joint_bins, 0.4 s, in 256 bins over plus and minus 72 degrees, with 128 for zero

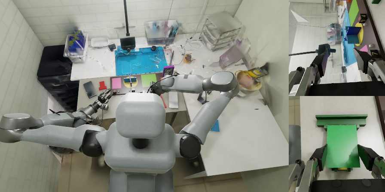R joints -130 -56 75 105 72 -16 -28, 398 8 24, -3 51 -86, 100 6 0, 60. L joints 77 11 9 -123 16 2 -46, 421 234 133, 84 -53 -11, -14 -2 -99, 51. Camera -187 -14 1140, 50 1 -87, 4 -100 1

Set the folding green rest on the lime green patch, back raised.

144 95 130 123 147 92 128 49 128 128 128 128 128 128 128 126
